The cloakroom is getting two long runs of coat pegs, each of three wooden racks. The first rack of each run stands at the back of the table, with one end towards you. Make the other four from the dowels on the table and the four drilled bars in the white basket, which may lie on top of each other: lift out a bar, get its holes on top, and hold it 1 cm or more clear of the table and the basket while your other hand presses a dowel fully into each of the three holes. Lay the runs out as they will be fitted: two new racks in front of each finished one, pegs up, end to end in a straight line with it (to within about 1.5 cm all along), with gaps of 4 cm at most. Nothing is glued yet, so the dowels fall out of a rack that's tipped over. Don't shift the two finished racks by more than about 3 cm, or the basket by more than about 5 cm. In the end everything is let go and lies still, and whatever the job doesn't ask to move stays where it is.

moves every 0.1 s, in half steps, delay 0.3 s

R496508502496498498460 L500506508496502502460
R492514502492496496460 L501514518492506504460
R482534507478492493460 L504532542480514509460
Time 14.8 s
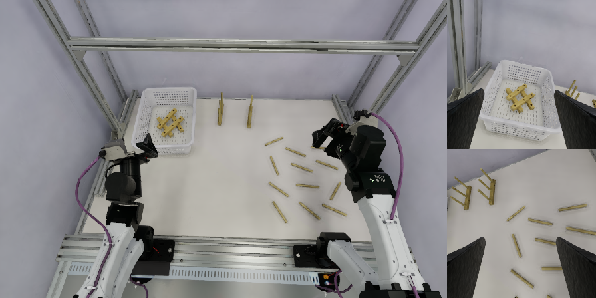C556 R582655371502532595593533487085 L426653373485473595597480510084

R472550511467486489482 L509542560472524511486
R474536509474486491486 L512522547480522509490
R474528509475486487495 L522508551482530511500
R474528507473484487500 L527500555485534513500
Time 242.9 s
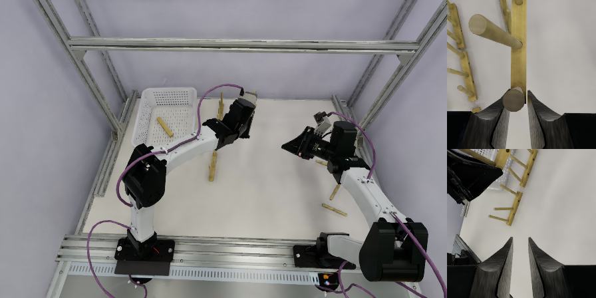C556 R552674376436535568568567529016 L520680403530555578594498465017

L503580514496466508490
L494598510496472508490
L486612507498478508490
L484618505500484506490
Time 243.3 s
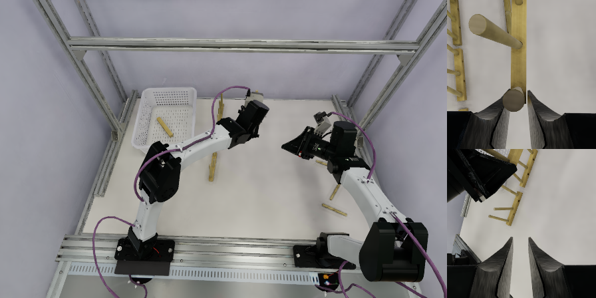C556 R552674376436535568568567529016 L526685406520556581597498477017

L484602503502486506490
L488604503502488506490
L490600506504490504490
L490588504504490504490
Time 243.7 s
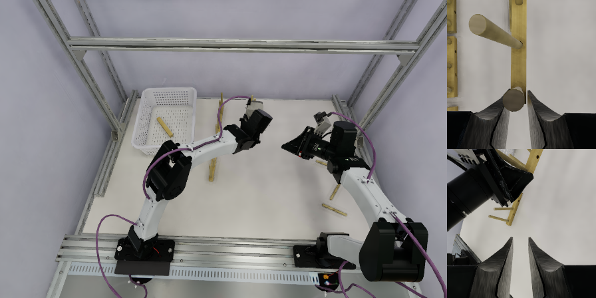C556 R552674376436535568568567529016 L525699405515558580598500482017

L488594503502492504490
L488588501502492504490
L486584501502492504490
L486580501500492506490
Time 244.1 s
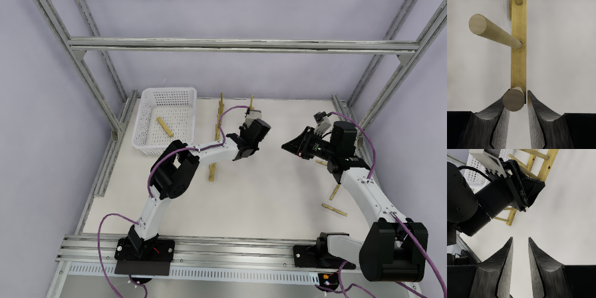C556 R552674376436535568568567529016 L525708406514558580599500483017

L486572499498492506490
L484562497498492506490
L482556497498492506490
L480554495498492506490
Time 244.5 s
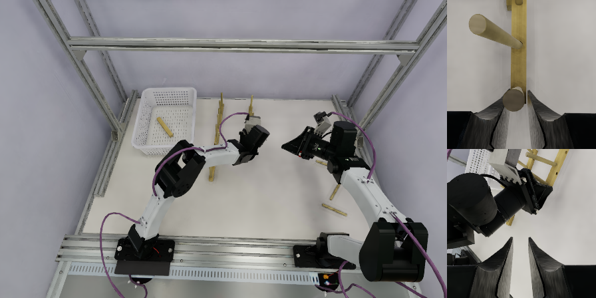C556 R552674376436535568568567529016 L526716406514558580599499483017

L480556495496492506490
L478560493496492506490
L478560493494492508490
L478558493496492508490
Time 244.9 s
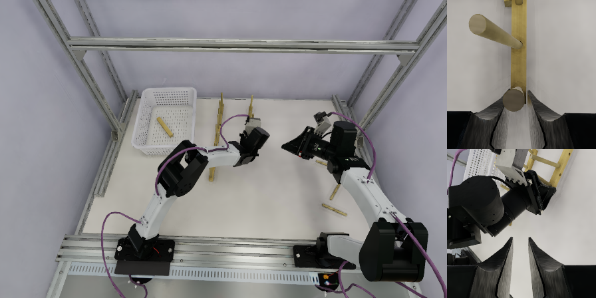C556 R552674376436535568568567529016 L526719407514557581599499483017

L478552493496494508490
L480544493496494506490
L478540493498494506490
L480540493496494506490
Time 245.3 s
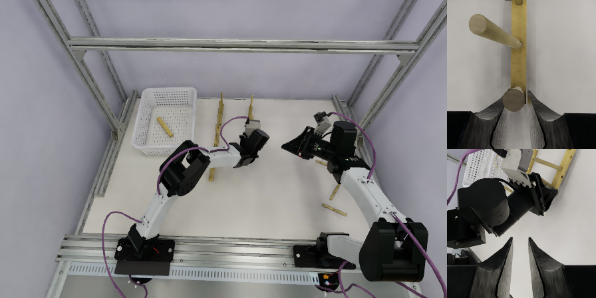C556 R552674376436535568568567529016 L526722406514558580599499484017

L480540491496494506490
L480538493496494508490
L480536493496494508490
L484528495498494506490
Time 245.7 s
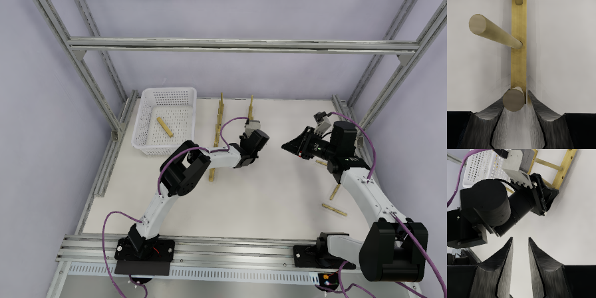C556 R552674376436535568568567529016 L526722406514558580599499484017

L486516497500496504490
L488516497498496506490
L488516495496498506490
L490516492496500506490
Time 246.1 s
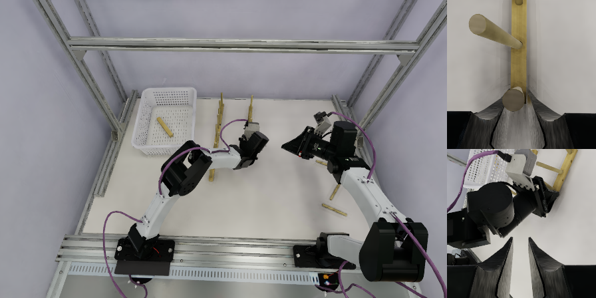C556 R552674376436535569568567529016 L525725406512558580599499486017

L490516492494500506490
L490516492494500506490
L490516492494500506490
L492516492494502506490
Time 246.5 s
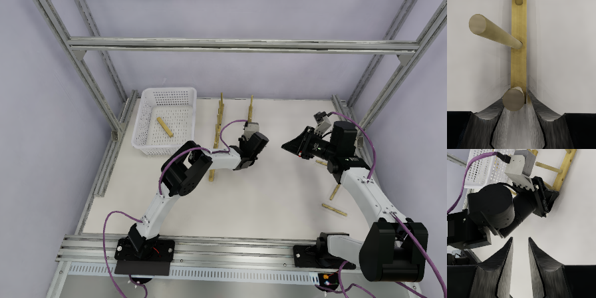C556 R552674376436535569568567529016 L525725406512557581599499487017

L494514492494502506490
L494514492496502506490
L494514492496502506490
L494512494496502504490
L494512494
L494512494
L496512494
L496512494
L496510494
L496510494
L496510494
L496510494
L496510494
L496510494496500504528
L496510494496500504528
L496510494496500504526
L490510498
L490510500
L490510500
L490510500
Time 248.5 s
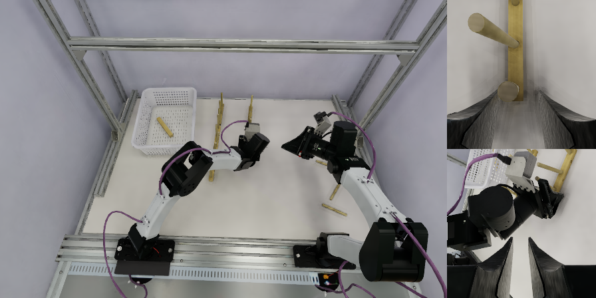C556 R552674376436535569568567529016 L526725406512557581599499486044

L490510500
L490510500
L487500489
L487488481
L485454469
L484422457
L486376459
L499330472
L516334491511502487500
L537336514521500475500
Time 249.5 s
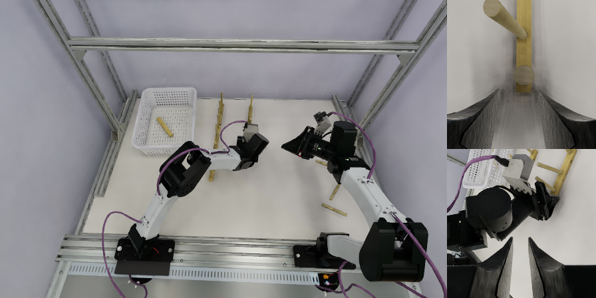C556 R552674376436535569568567529016 L520724401506564577599506487044

L551346530528500467500
L560354535530500463500
L566354541532500460500
L570352545534500458500
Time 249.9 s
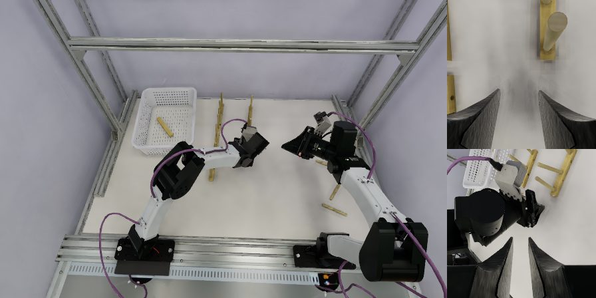C556 R552674376436535569568567529016 L514722394498571570598517485044

L566356543534500458500
L554330532530500465500
L537364524525498471500
L523358517517498481500
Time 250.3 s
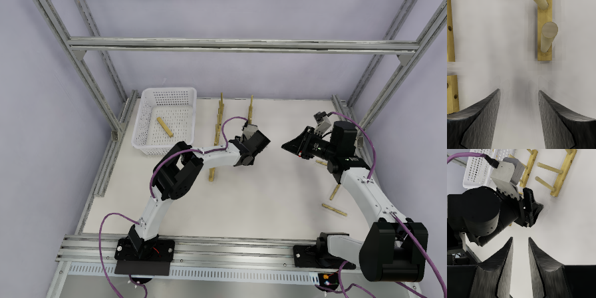C556 R552674376436535569568567529016 L517717395501570572598514485044

L485378513510492492500
L455384514504486498500
L425414523502480500500
L407444532504476498500
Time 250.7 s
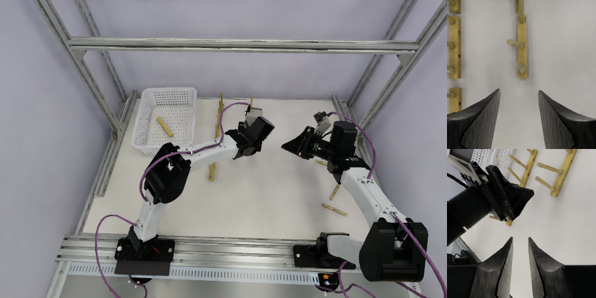C556 R552674376436535569568567529016 L523693399510560579599502485044

L392476545502472500500
L414500540502476500500
L418514536500476500500
L419518532502478500500
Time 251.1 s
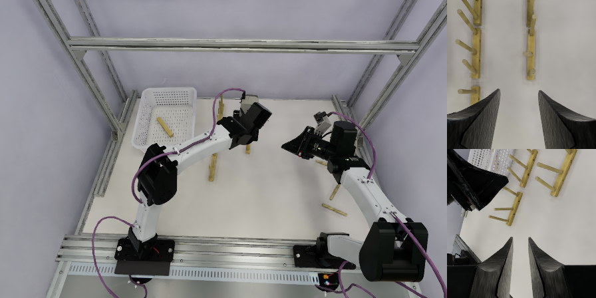C556 R552674376436535569568567529016 L514680401505559580600502492044

L410512536502474500500
L422504536504478498500
L420496540508476496500
L418502538506476496500
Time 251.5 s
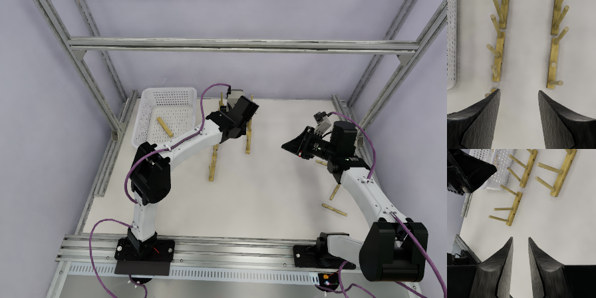C556 R552674376436535569568567529016 L502681405496561579600504501044

L410506540506474496500
L426504539508478496500
L424508540508478496500
L426510539508478496500
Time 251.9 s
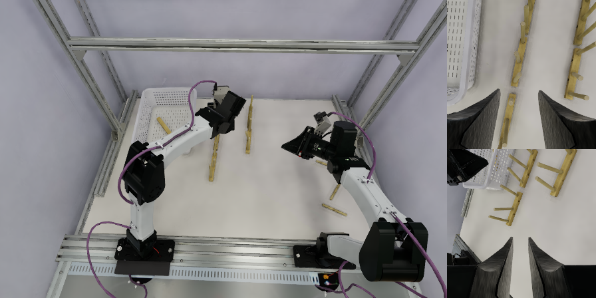C556 R552674376436535569568567529016 L491680410489560579599504511044

L416512546510476496500
L428510541510478496500
L426516541510478496500
L428520541510480496500
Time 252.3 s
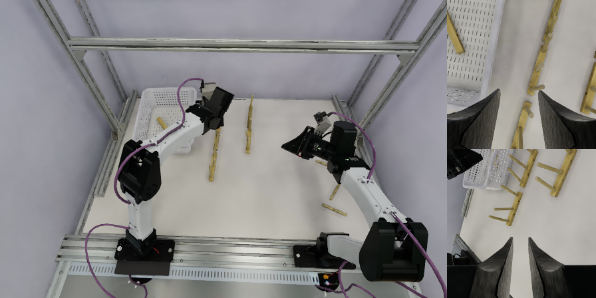C556 R552674376436535569568567529016 L479681414481560577598505520044

L418528544512478495500
L430524539510480496500
L430528541510480496500
L434530543512482495500
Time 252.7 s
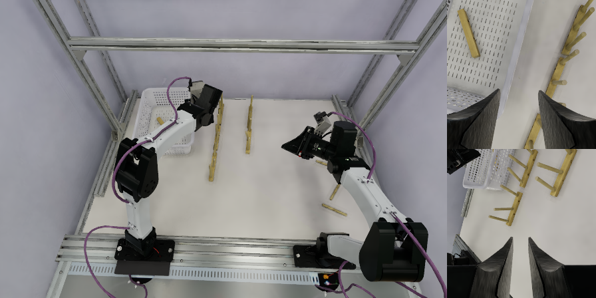C556 R552674376436535569568567529016 L470683417474560576596505528044

L426544545512480497500
L432548539508482498500
L432552541506482500500
L432558543506482500500
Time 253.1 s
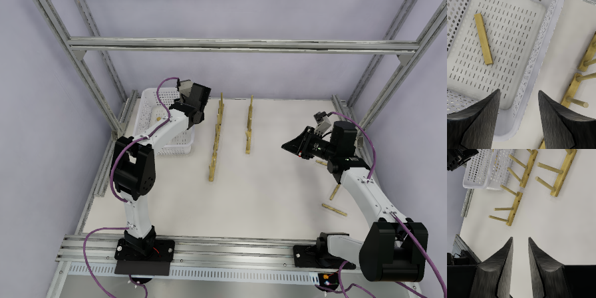C556 R552674376436535569568567529016 L458686422467559574592503538044

L424574548504480500500
L432576539502482500500
L430582537502482502500
L432582537502482502500
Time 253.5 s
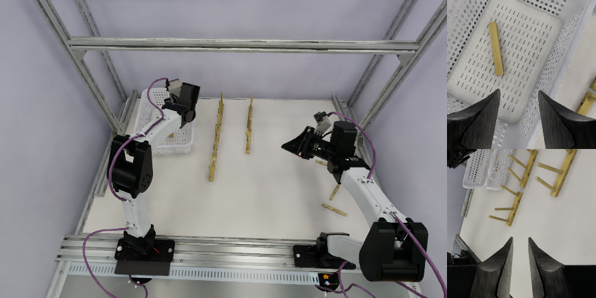C556 R552674376436535569568567529016 L449688426462557573589501546044

L428582539504482500500
L434596535502484502500
L445598527502486502500
L465592520504490502500
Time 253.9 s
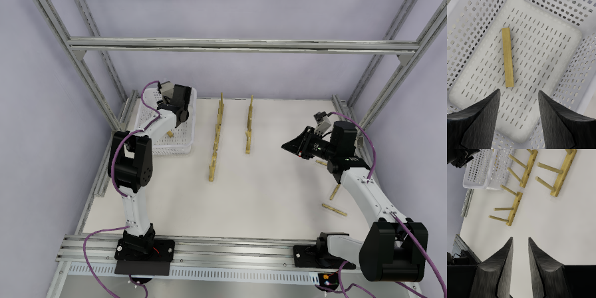C556 R552674376436535569568567529016 L440695430456557569585502552044

L481584515504494500500
L483574513504494500500
L483566513504496500500
L482564511504496500500
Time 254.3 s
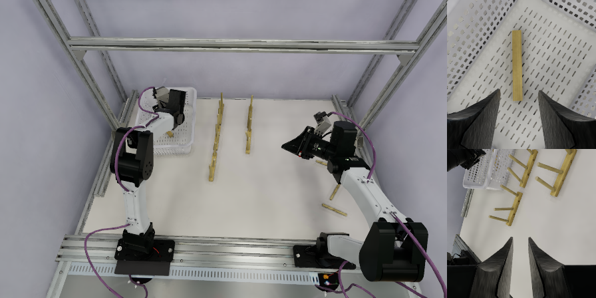C556 R552674376436535569568567529016 L434704432453557567583502556044

L482564507
L482560505
L482558505
L482558505
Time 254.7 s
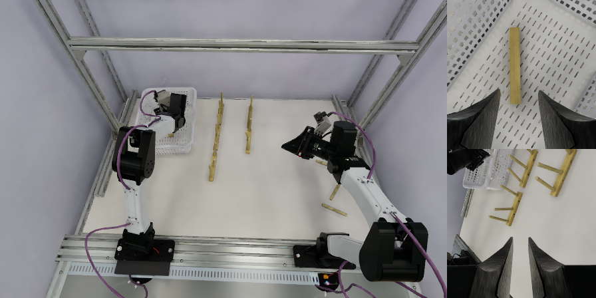C556 R552674376436535569568567529016 L435708433453557568583501556044

L482560505
L482558503
L482554501
L482548501
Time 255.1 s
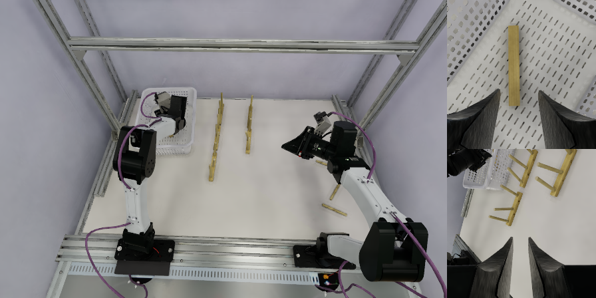C556 R552674376436535569568567529016 L435711433453556568583501556044

L482544501
L482544501
L484542499
L490524500
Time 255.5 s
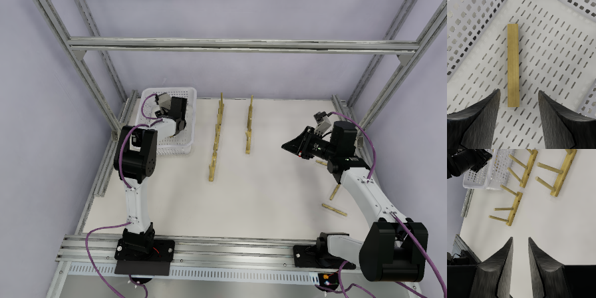C556 R552674376436535569568567529016 L435712433453556568583501556044

L496502506
L502488508506500500500
L502488506
L502490502
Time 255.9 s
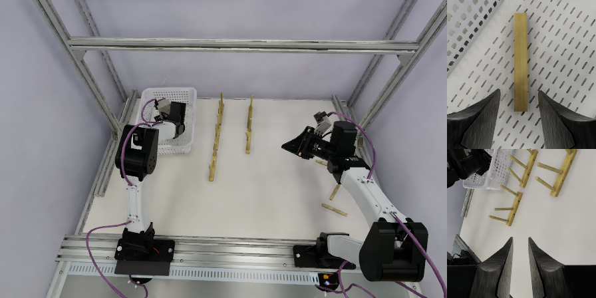C556 R552674376436535569568567529016 L432719432452557566582503558044

L500494500
L500494500
L502494500
L502494500
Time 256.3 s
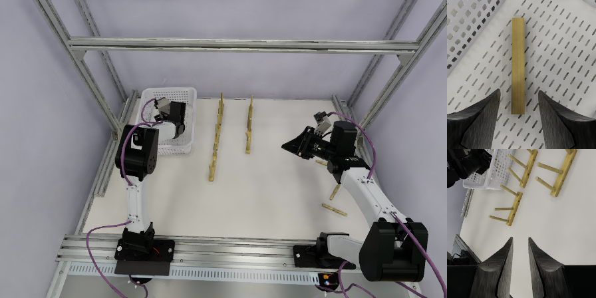C556 R552674376436535569568567529016 L432718433452556567582501558044

L502494500
L502494500
L506496494500500500494
L508498490500500500494
L511500483500498500495
L511502477
L513510477
L513510483
L512506491
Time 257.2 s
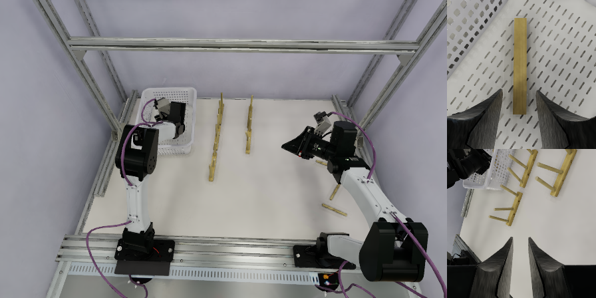C556 R552674376436535569568567529016 L432719432450556566581503559039

L510498498506498498500
L508502500506498498500
L508508500506500498500
L508514500
